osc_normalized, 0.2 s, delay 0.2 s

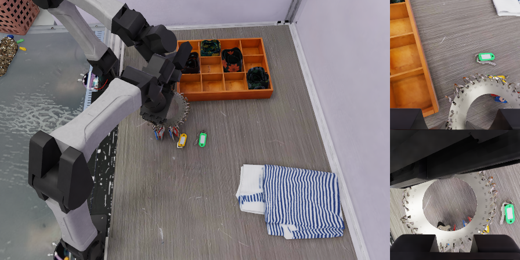R 205 33 109, 11 28 -95, 92 -39 0, 11. L 241 162 98, 49 -29 -82, -35 -93 12, 27. Camera 291 -361 832, 3 45 -89, 100 -7 0

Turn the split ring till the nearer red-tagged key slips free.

[0.004, -0.006, -0.008, 0.004, 0.000, -0.001, 0.68, 0.000, 0.000, 0.000, 0.000, 0.000, 0.000, 1.00]
